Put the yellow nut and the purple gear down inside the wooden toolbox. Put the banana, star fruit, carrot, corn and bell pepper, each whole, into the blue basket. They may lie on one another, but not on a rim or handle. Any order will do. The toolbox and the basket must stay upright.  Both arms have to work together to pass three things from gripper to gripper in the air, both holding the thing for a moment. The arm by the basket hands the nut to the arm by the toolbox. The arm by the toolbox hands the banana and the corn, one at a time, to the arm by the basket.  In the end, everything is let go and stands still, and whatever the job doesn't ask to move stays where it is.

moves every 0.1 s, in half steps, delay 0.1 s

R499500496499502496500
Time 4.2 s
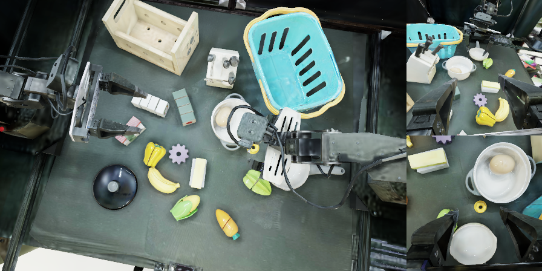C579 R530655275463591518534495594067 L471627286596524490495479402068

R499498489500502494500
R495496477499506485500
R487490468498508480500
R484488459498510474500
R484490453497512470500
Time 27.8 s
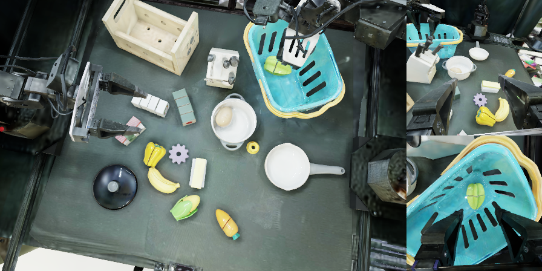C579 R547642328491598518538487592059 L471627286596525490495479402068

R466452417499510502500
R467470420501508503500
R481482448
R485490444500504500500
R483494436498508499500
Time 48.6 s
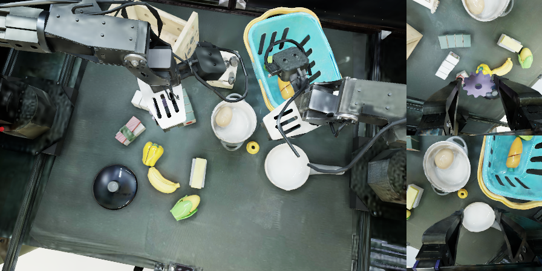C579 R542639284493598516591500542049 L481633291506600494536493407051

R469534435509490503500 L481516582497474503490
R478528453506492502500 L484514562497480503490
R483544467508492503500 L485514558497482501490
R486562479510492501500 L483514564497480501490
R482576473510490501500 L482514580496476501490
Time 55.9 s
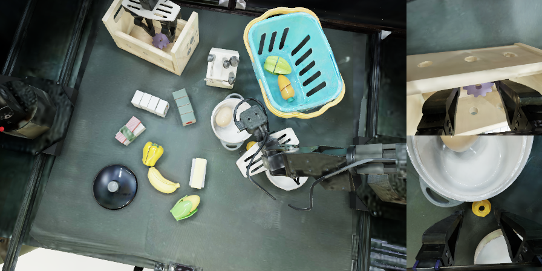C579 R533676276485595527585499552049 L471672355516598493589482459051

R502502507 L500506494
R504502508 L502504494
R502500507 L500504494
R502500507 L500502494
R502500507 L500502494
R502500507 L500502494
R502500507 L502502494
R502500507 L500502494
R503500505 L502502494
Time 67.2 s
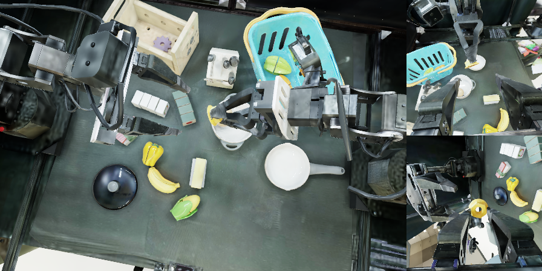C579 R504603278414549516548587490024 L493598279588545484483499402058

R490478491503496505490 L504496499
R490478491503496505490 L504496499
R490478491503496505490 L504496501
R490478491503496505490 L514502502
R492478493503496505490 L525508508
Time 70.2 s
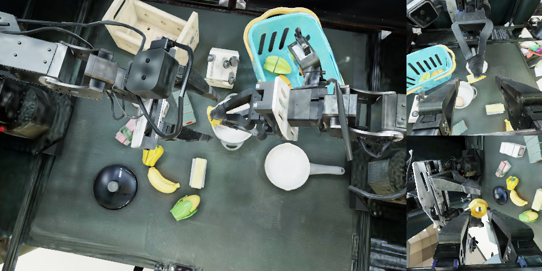C579 R504603278414549515548587490024 L505605278588545484482499402058

R490478492503498505490 L504496508
R492478493503498505490 L503496505
R492478493504496506490 L503494505
R490478492504496506490 L503494505
R490478492503496505490 L503496505
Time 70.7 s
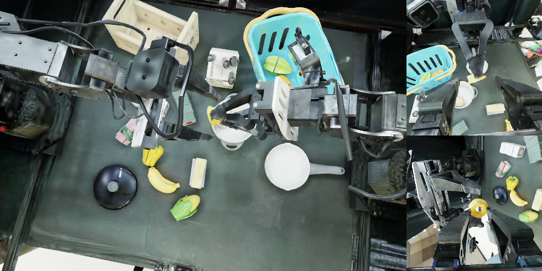C579 R504603278414549515548587490024 L505605278588545484482499402058

R492478493503498505490 L503496505
R492478493503498505490 L503498503
R492478493503496505490 L503496505
R490478491503496505490 L503494505
R490478492503496505490 L503494505
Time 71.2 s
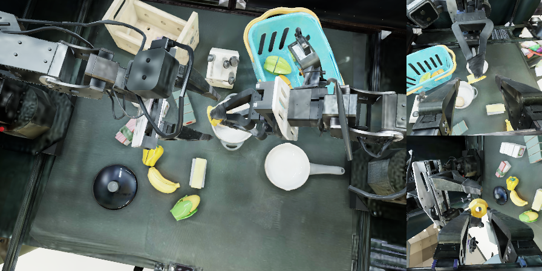C579 R504603278414549515548587490024 L505605278588545484482499402058

R492478493503498505490 L503494505
R491478495503498505490 L503496505
R492478493504496506490 L502494507
R490478492503496505490 L503494505
R490478492503496505490 L503494505
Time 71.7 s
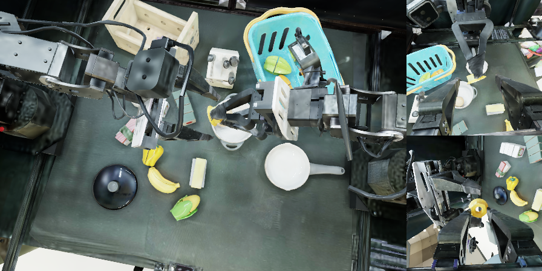C579 R504603278414549515548587490024 L505605278588545484482499402058

R492478493503498505490 L503494505
R490478492504498506490 L504496506
R492478493504496506490 L508496507
R490478491503496505490 L510498508
R490478491503496505490 L512496508
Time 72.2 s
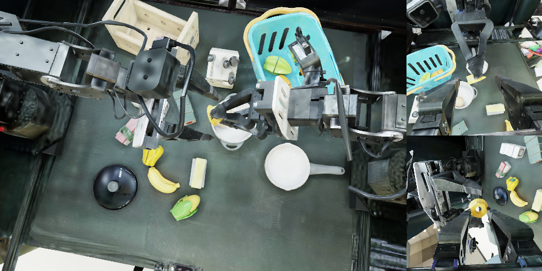C579 R504603278414549516548587490024 L506605278588545484482499402058

R490478492503496505490 L508496507500498500460
R490478492503496505490 L504498506500498500460
R492478493503496505490 L504498506500500500460
R490478492503498505490 L504496508500500500472
R492478493503498505490 L503496505500498500472
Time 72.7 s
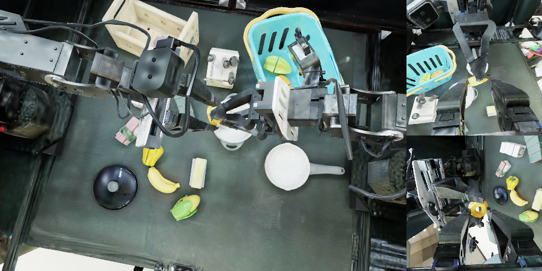C579 R504603278414549515548587490024 L507605278588545483482499402028

R490478492503496505490 L502496507500498500472
R490478492503496505490 L503496505
R490478492503496505490 L503496505
R490478491503496505490 L502498507
R490478492503498505490 L502496507
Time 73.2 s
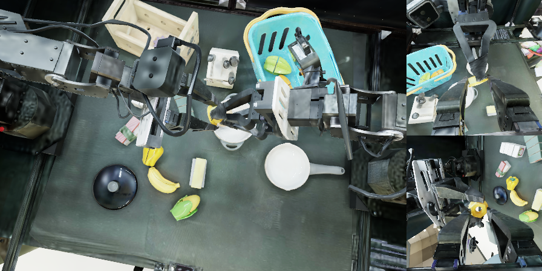C579 R504603278414549515548587490024 L507605278587546483482498402028

R492478493504498506490 L502496507
R490478492503496505490 L503496505
R490478492503496505490 L503496505
R490478492503496505490 L503496505
R490478492503498505490 L503496505
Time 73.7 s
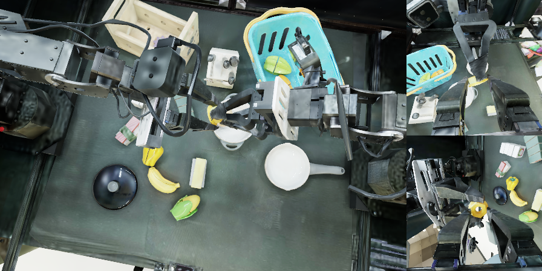C579 R504603278414549515548587490024 L507605278587546483482498402028

R490478492503498505490 L503496505
R490478492503496505490 L503498505
R490478492503496505490 L503496505
R490478492503496505490 L503498505
R490476492503498505490 L503498505
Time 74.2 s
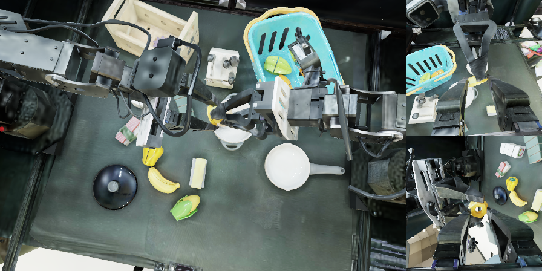C579 R504603278414549516548587491024 L507605278587546483482498402028

R490476492502498507490 L503498505
R490476492502496507490 L501496504
R490476491502496507490
R490476491502496507490 L501496503
R490476491503498505490 L501498503
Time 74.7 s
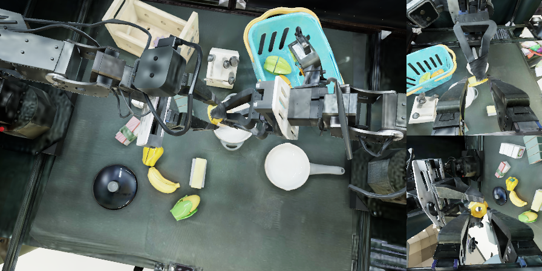C579 R505603278414549516548587491024 L507605278587546484482498402028

R490476492503498505490 L501498503
R489476490502496507490 L501498503
R489476490502496507490
R489476490502496507490 L499496502
R489476490502496507490 L499496502
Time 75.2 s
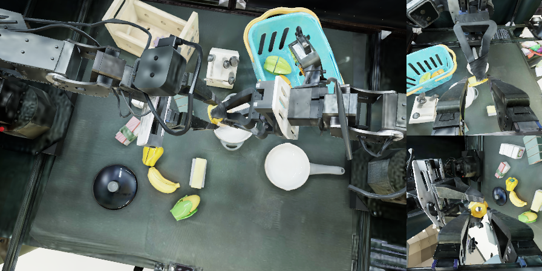C579 R505603278415549516549587491024 L507605279587546484483498402028

R489476490502496507490 L499496502
R490476491502498507528 L499496502
R489476490502496507528 L501496503
R489478488503496505523
R490480491503496505505
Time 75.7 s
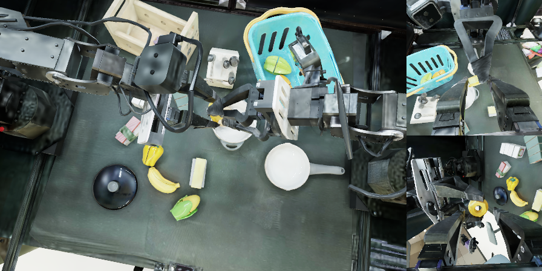C579 R504603278414549516548587490050 L507605279588545484483499401028

R490478491503496505500 L497502495
R490478491503496505500 L497502495
R490478491504496506500 L497502495
R490478491504496506500 L485500499
R490480491503496505500 L471502505
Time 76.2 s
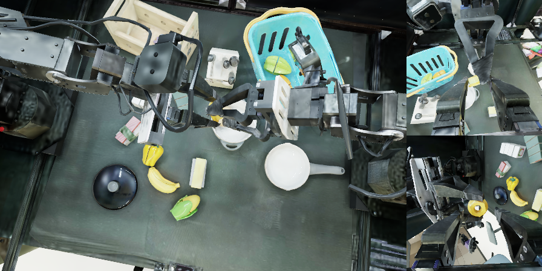C579 R504603278414549516548587490051 L507604279588545484483499401028

R504482487503496505500 L456506517504510506490
R516484484503496505500 L447516527511518512490
R506514481500498494500 L444526541513524519490
R489548477496500480500 L446532543512528521490
R483544480497498482500 L462528527505520516490
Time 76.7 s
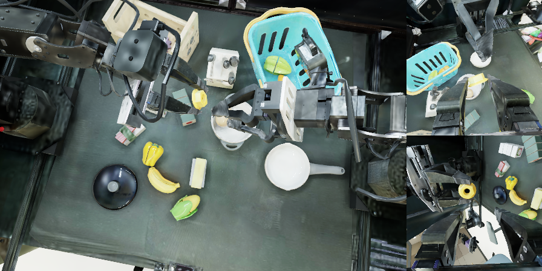C579 R506606277417553516551585487051 L498606287582553478468510406028

R468542483500498481517 L468526521503518516490
R453542489497500478517 L468526521508522515490
R447548487495500475509 L470524528510522516490
R444550486496500473500 L474526534510522516490
R439552486496500473500 L476528534510524516490
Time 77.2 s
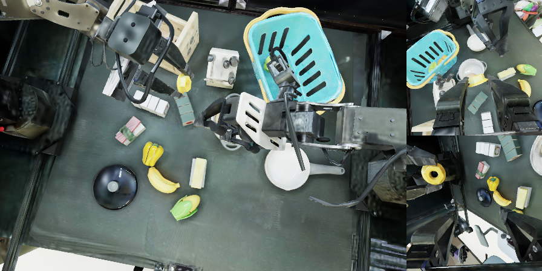C579 R500619276429569515567572482067 L492611295572563472454514413028

R444548486495500475500 L477528532510524516490
R442548485494500475500 L477526532510522516490
R440550484494500475500 L475526532510524516490
R444548486493502477500 L477526530510524516490
R444548484493502477500 L477526532510524516490
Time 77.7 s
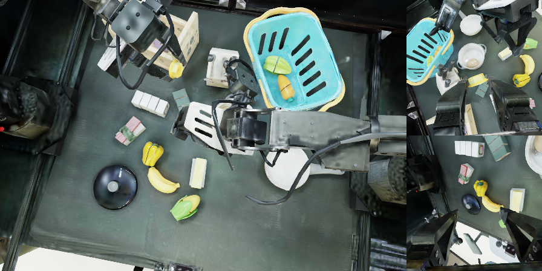C579 R490634275447584514580554476067 L488616304559573467437517424028

R440548482492502474500 L476526534511524516490
R443546481492500474500 L475524532510522516490
R443544481491500476500 L477524532510524516490
R443546481491502476500 L474524534511524516490
R445544482493502477500 L475524532510524514490
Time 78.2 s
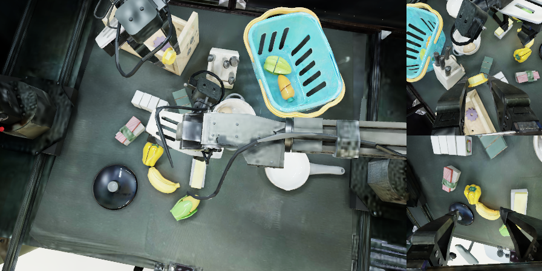C579 R480648275468594510589533470067 L483621313545583466423517438028

R446546480493500477500 L474526536511526516490
R445546482491500476500 L471530543515530520490
R460528481493500483500 L477524530510522514490
R470514482496498492500 L474524534512522515490
R471506484 L470528541513528517490
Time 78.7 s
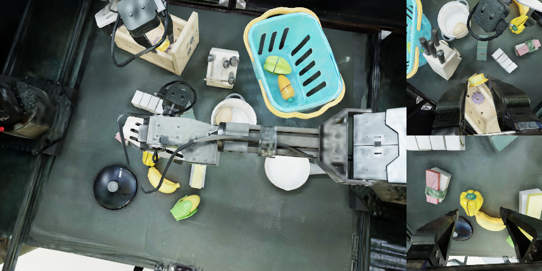C579 R472661274487599506593515466067 L479627323530590470412515456028

R476498484 L466534552516532522490
R484486486 L465536556518534523490
R484478484500498506500 L463534553518534523490
R487478483500498506500 L463534553518534523490
R484476484500496506500 L463534553520534523490
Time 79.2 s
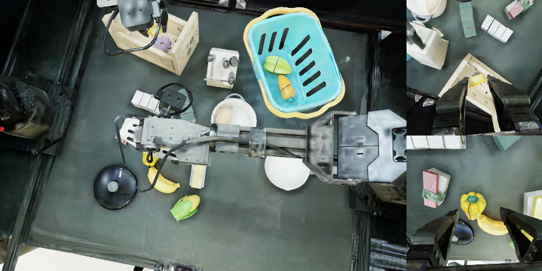C579 R471663274487599505593514465067 L472634336509597479402506482028

R486476485500496506500 L463532555520534521490
R488478485500496506500 L466530552518532521490
R486476485500496506500 L469526544515526520490
R488478485 L474522536511522516490
R488478485 L477518526510518514490
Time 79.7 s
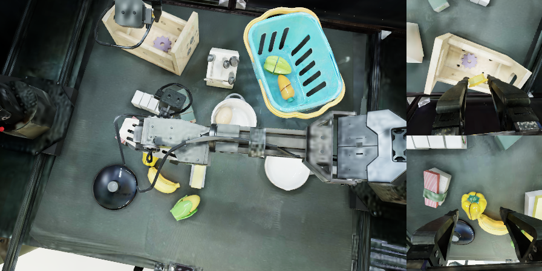C579 R471663274487599505593514465067 L466641348493600494400493505028

R487476483500496506500 L480514521507514511490
R488476485500496506500 L482514515505512510490
R488476485500496506500 L482512511504510508490
R488476485 L485510508504510508490
R488476485 L485508501502506507490
